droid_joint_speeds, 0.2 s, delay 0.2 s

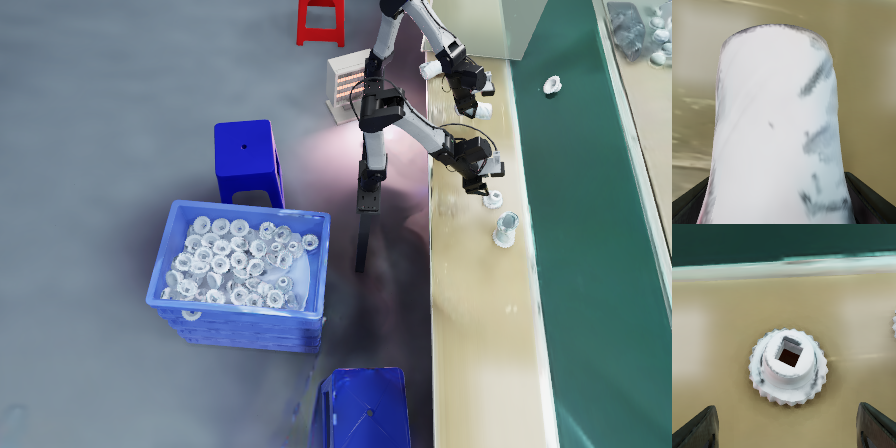R joints -3 82 39 -3 0 0, 372 -266 92, 70 -2 -71, -4 -100 -1, 68. L joints -40 98 69 -36 -18 -44, 338 34 104, 50 -2 -87, 12 -99 10, 59. Camera -53 -1111 1389, -3 46 -89, 100 7 0

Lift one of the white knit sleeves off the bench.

[0.00, 0.00, 0.00, 0.00, 0.00, 0.00, 0.33, 0.51, 0.56, 0.77, -0.63, 1.03, -0.56, 0.82]
